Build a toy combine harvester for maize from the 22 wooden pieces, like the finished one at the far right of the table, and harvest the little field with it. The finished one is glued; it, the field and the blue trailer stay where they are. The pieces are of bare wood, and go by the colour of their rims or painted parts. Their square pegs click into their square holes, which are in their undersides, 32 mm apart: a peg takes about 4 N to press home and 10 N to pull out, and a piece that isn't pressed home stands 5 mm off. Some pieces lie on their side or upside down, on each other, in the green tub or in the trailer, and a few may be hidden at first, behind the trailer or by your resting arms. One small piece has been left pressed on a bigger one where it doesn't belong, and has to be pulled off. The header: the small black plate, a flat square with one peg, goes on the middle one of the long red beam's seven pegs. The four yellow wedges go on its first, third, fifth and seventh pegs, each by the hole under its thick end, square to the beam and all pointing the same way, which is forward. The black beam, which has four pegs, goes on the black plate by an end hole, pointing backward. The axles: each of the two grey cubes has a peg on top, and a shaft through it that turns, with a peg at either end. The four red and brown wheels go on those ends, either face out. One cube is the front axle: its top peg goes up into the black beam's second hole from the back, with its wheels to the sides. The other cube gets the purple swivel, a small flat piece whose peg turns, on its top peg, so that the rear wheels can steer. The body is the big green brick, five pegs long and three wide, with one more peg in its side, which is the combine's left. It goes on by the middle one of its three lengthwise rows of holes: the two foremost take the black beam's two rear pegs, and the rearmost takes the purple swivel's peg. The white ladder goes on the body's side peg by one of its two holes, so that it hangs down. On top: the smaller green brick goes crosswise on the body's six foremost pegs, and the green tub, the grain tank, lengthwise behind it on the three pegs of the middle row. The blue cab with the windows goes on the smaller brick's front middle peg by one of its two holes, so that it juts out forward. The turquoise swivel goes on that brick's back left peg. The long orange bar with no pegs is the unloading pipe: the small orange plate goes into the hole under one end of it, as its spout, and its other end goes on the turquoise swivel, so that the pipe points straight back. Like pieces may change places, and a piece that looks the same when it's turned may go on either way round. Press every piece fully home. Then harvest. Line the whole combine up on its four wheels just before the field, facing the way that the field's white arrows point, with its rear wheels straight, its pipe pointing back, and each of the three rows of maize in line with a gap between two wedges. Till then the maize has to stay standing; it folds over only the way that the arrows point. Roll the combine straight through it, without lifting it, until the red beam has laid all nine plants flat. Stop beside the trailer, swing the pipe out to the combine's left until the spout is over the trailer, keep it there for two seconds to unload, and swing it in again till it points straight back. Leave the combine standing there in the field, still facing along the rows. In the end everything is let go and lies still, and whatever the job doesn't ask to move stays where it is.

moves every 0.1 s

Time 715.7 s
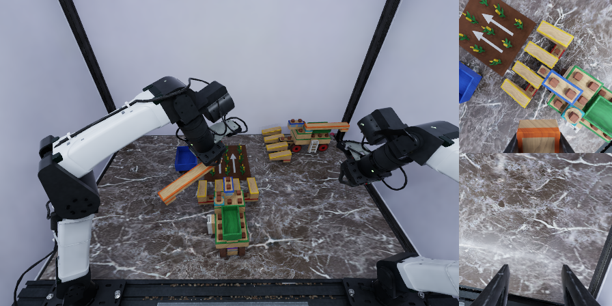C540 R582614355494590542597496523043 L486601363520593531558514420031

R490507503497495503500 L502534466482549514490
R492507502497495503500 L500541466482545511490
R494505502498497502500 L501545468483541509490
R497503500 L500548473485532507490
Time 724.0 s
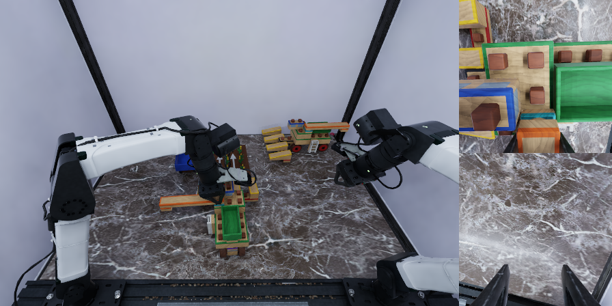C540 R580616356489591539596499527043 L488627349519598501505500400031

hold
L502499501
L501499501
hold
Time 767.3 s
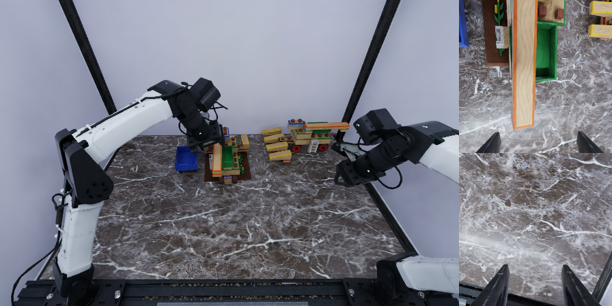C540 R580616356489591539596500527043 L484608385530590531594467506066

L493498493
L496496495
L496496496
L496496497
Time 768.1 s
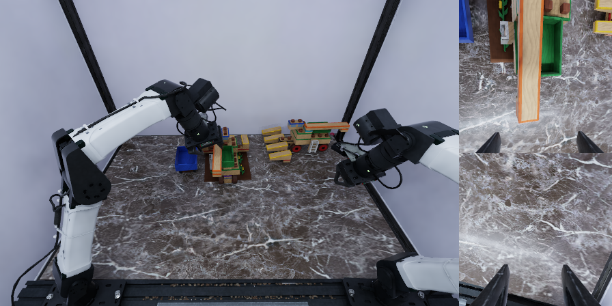C540 R580616356489591539596500527043 L483608384529591530594467506066

L500498501
hold
L501502501
hold
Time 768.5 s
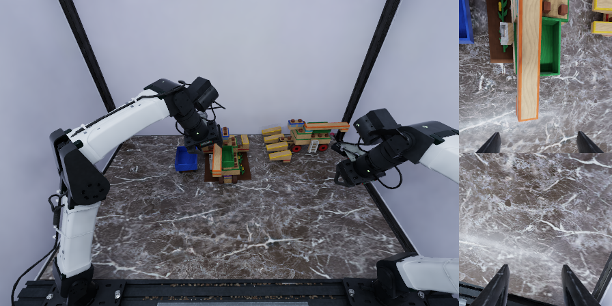C540 R580616356489591539596500527043 L482607383530591530594467506066

hold
hold
hold
hold
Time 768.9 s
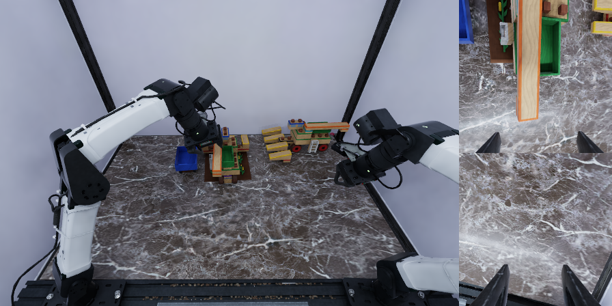C540 R580616356489591539596500527043 L482607383530591530594467506066

hold
hold
hold
hold
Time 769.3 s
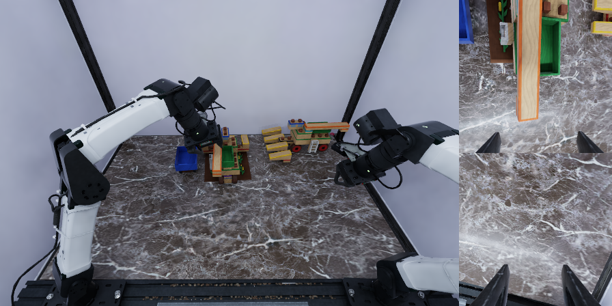C540 R580616356489591539596500527043 L482607383530591530594467506066

hold
hold
hold
hold
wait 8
done
